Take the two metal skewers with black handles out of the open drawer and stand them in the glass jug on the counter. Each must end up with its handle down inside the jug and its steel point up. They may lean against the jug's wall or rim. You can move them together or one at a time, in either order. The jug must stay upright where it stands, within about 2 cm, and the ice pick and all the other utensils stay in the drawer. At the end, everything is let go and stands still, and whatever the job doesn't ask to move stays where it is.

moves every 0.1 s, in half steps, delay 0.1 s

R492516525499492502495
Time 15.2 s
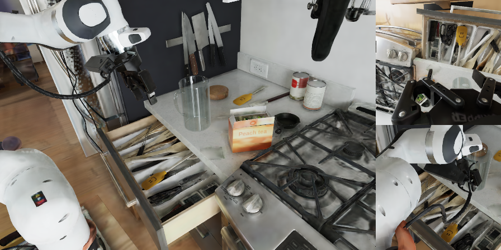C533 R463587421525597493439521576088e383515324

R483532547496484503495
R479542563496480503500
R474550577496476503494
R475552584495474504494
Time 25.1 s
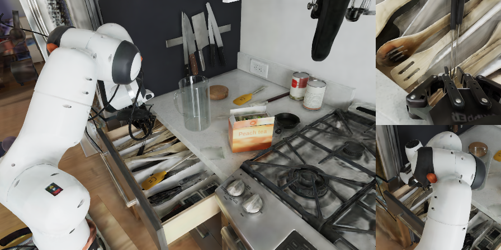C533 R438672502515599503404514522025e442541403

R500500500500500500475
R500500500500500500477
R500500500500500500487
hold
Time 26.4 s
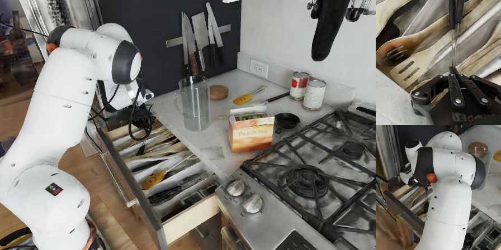C533 R438671502515599504404514522004e441540402

R462438492
R463422490
R470412485
R480400481496502498496
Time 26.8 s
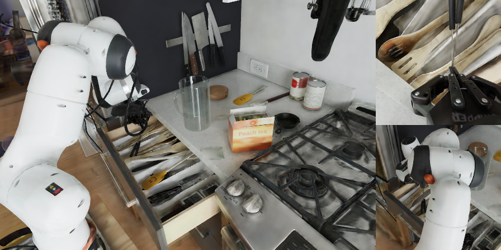C533 R433662503515599506403513523004e438535399

R488392480496504498496
R498380477500506496496
R506370476502508496496
R513360471504512493496
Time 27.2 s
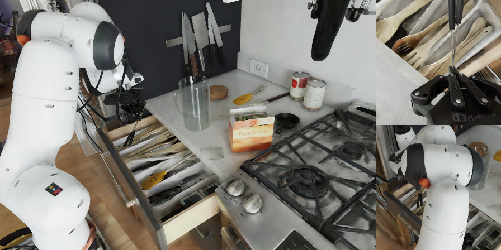C533 R431646503517598508405514527004e434527392

R517354466506514492496
R521352463510520489496
R524352463514524487496
R528358463515530483496
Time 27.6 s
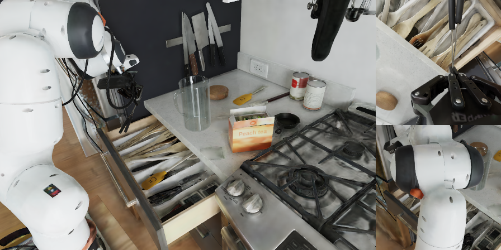C533 R435623501523597513408517537003e427518381

R531364462518534482496
R533376465521538481496
R537384467522540482496
R542390470523540480496
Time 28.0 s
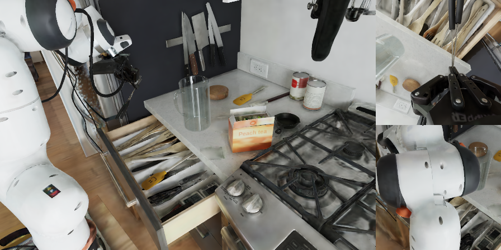C533 R439603498534592520418518555004e420511370

R548392473523540478496
R550392476523540476496
R551390479523540476496
R550390481523540476496
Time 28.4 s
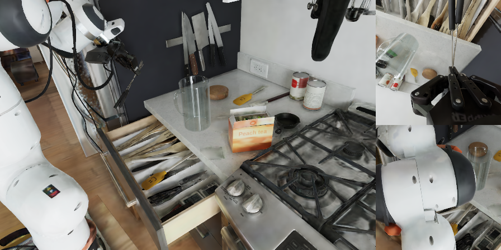C533 R445587495547585524433516572004e414509361

R549388482523540476496
R548384486525540477496
R547382491524540479496
R547380492524540479496
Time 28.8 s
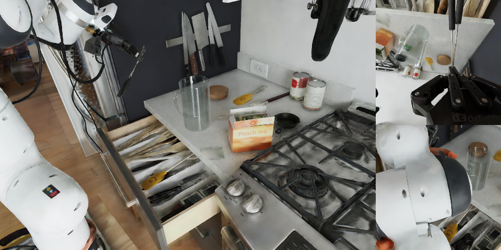C533 R451571491561575525451512586004e410508356

R547380497524540479496
R544384498524540479496
R543386499524540479496
R531420505516528486496
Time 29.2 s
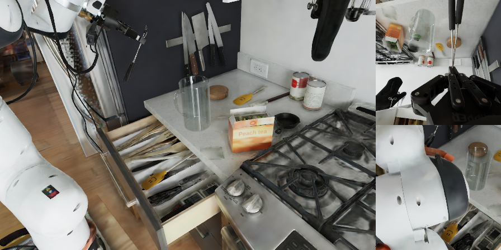C533 R458554489573565521470503595004e409508354

R520452510508518493496
R512480515504510497496
R510492516
R509496518
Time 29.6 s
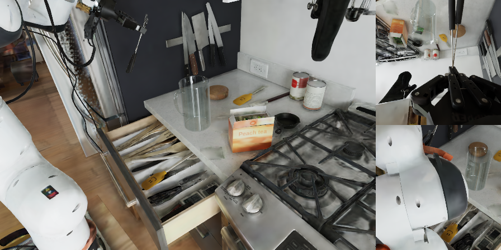C533 R459548488576561519476499597004e409508355

R507496517
R504496518
R503496515
R502496510
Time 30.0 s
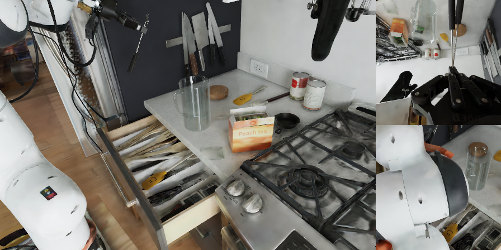C533 R460548489577561518478500597004e410508357

R500496504
hold
R497498496
R497498496
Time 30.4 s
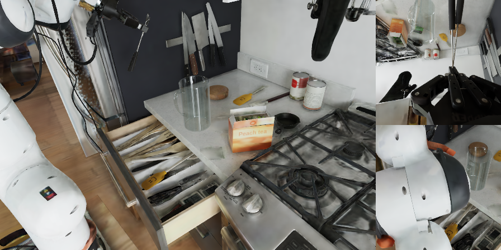C533 R460548490577562518478500598004e411508358

R500500496
R500500496
R500500496
R500500496
R500500496
R500500496
R500500496
R500500496
R500500496
R500500496
R500500496
R500502496
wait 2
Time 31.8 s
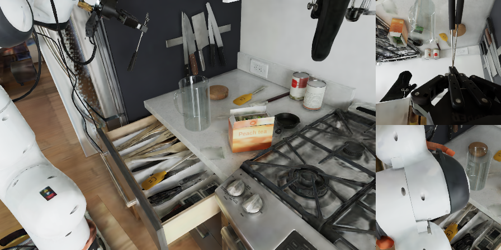C533 R460548490577561518478500598004e410508358

hold
hold
hold
R530498493499498497496
R559498485501498494496
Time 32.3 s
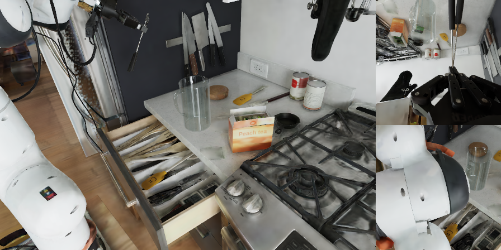C533 R461548489577561517478500598004e410508357

R576496483503498490496
R589496480504496488496
R590496478503496486496
R591496477503496486496
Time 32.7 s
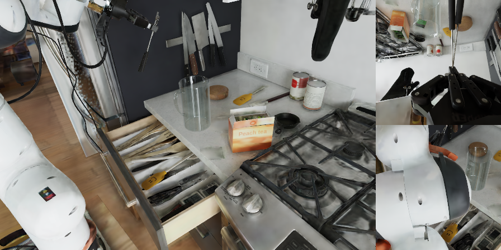C533 R474547486580557517479500598004e410508355

R565498483503496490496
R565498483503496490496
R567496483504494488496
R579496482505494487496
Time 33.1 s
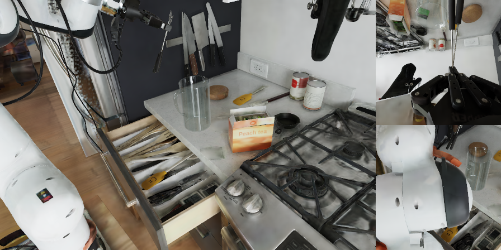C533 R485547482583552517479501598004e409507353

R564498485503496490496
R565500486503496490496
R567498487505496491496
R562498489504496493496
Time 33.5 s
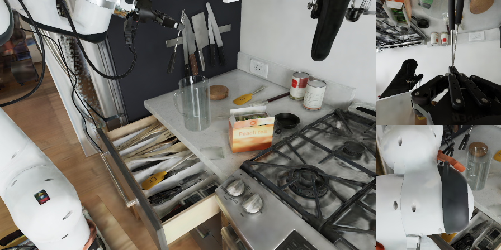C533 R496546479586548518479502598004e410507352

R570506486505496494496
R573512485505496496496
R562538489504496497496
R548562493
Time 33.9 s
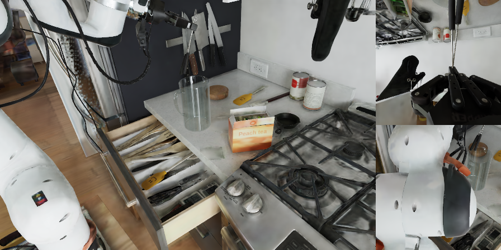C533 R508548475587545518478502598004e411507351

R523584503
R503598511506498501496
R495588515506498501496
R491588518506498501496
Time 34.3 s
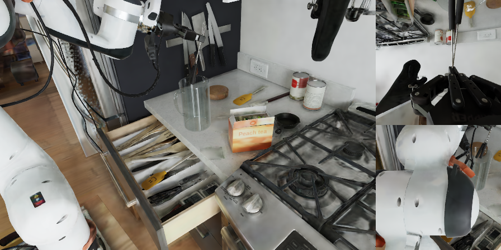C533 R511560473588545518479503598004e412507352

R488590519506498501496
R488596519506498501496
R491576518505498503496
R493578519505498503496
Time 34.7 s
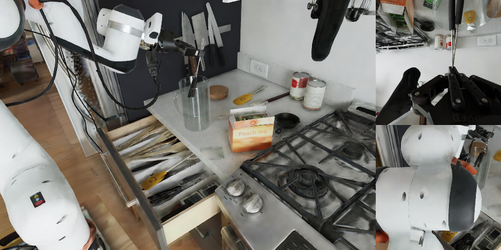C533 R509573472588544518479503598004e414507355

R493582519505498503496
R493588519506498501496
R493578519505498503496
R495570518505498503496
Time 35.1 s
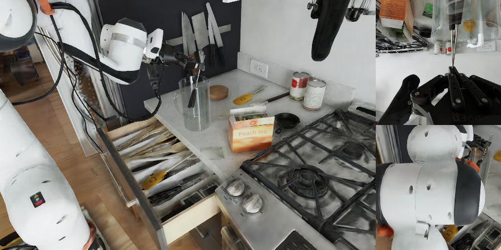C533 R508584472588544518478503597004e417508357

R498558517505498503496
R500550518506500501496
R500544518506500501496
R498538517
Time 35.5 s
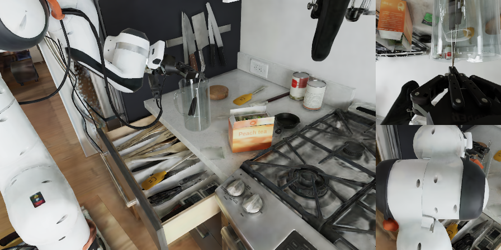C533 R508591473587545519477503597004e420508360

R498532517
R499528515
R499526515
R500524513
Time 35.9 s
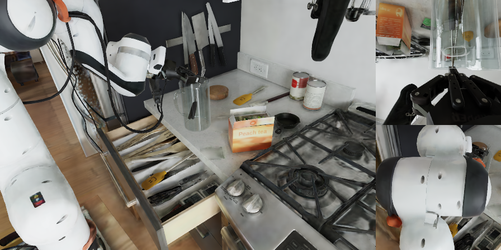C533 R508595473587545520477502597004e421509361

R500524513
R500518513
R500514513
R498508513
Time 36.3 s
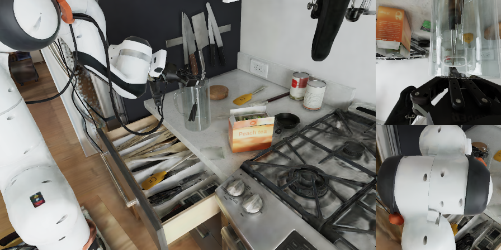C533 R508597473587545520477502597004e422509362

R498506513
R498504513
R498504513
R501504512
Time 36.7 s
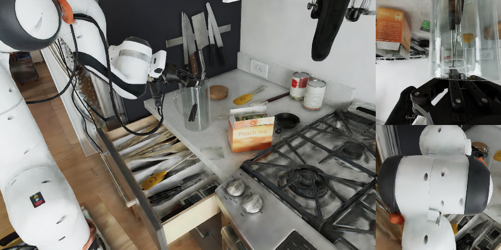C533 R508598473587545520477501597004e423509362

R502504510
R504502509
R504498509
R504498506
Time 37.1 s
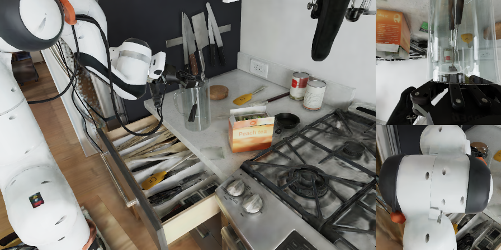C533 R508599474587545520478500597004e423509363

R502498505
hold
hold
hold
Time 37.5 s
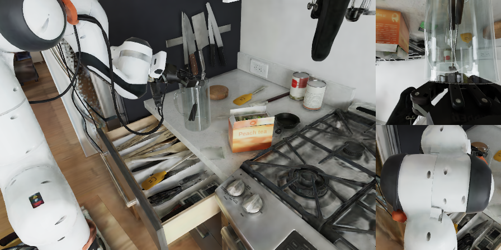C533 R508598475587545520478500597004e424510363

hold
R498496499500500500514
R499494497500500500505
R499494497500500500513
R499494497499500502505
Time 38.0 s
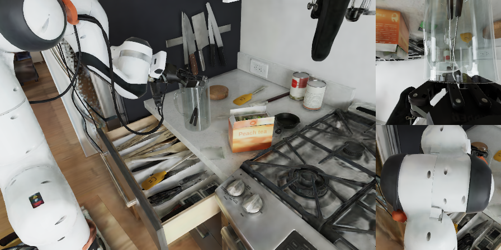C533 R508598475587544520478500597010e424510363

R499496497497500501508
R499496497
R498498495
R498500495
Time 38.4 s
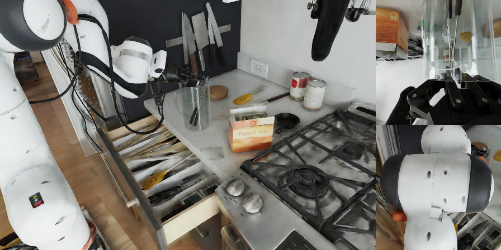C533 R508598475587544520478499597018e424510363

R498500495
R498500495
R498500495
R498498495
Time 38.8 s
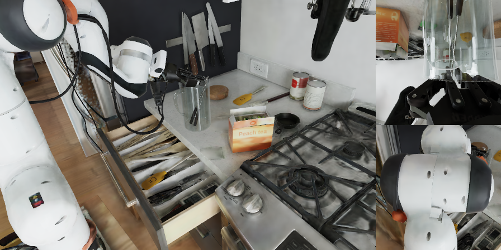C533 R508598475587545520477501597018e424510363

R486486493
R471474490
R451458486503498499514
R435448483501498498514
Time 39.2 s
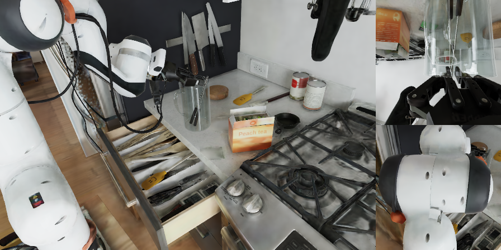C533 R507595475587546519478500598020e421509362

R419438474501498498539
R408430469501498498530
R405424463499500497540
R405420458500500496540
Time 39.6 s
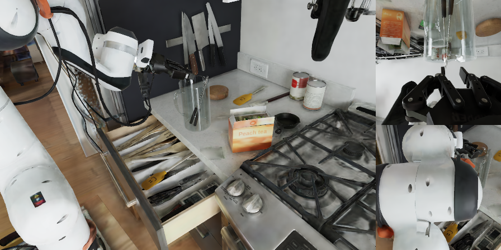C533 R495586474586546520477500597048e413508356

R431444463500500496540
R460470468500500496531
R484494474499502497522
R497506480498502499513
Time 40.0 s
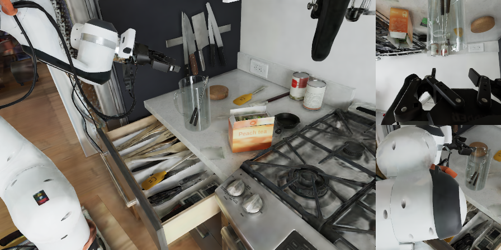C533 R487578471587545521477500597084e405507349

R497510487
R498506490
R497504492
R498500495
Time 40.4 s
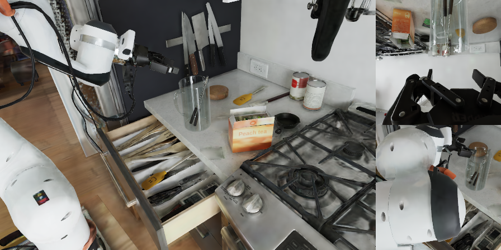C533 R487579470587545520477501597088e405507348

R497498496
R498496499
R498498499
hold
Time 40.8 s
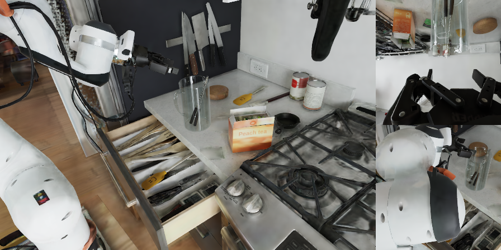C533 R486579470587545520477501597088e404507348

hold
hold
hold
hold
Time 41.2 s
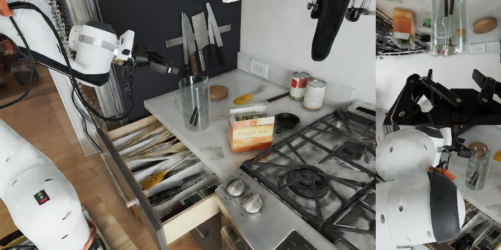C533 R486579469587545520477501597088e404507348

hold
hold
hold
hold
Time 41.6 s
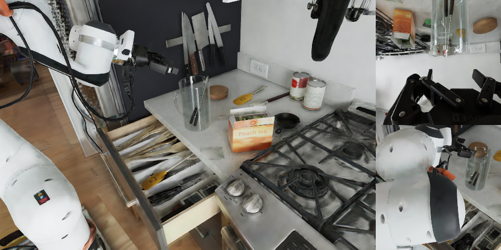C533 R486579469587545520477501597088e404507348

hold
hold
hold
hold
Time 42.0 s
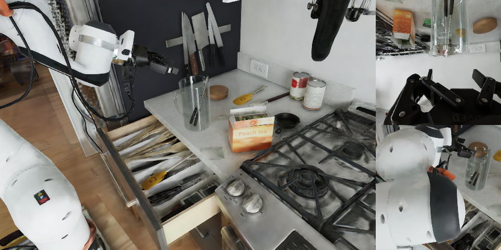C533 R486579469587545520477500597088e404507348

hold
hold
hold
hold
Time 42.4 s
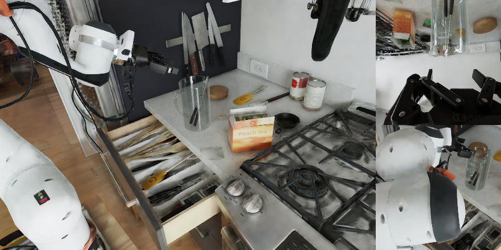C533 R486579469587545520477500597088e404507348

done
